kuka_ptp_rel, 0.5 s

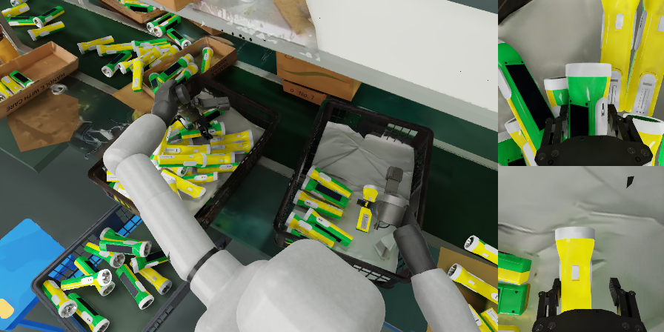R joints 66 12 -77 -69 107 44 -52, 570 20 36, 48 17 -86, 34 -94 0, 62. L joints 74 100 -48 -53 -46 12 -54, 411 656 62, 38 -6 -92, -56 -81 -17, 48. Camera -77 17 1030, 41 36 -84, 67 -74 1

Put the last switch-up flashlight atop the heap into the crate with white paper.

R: PTP_REL {A1 4.15, A2 1.78, A3 4.45, A4 -6.17, A5 10.55, A6 3.97, A7 -11.02}
R: GRIP(62.3)
L: PTP_REL {A1 -9.43, A2 -2.47, A3 -2.65, A4 -3.29, A5 9.01, A6 6.55, A7 -6.92}
L: GRIP(18.4)
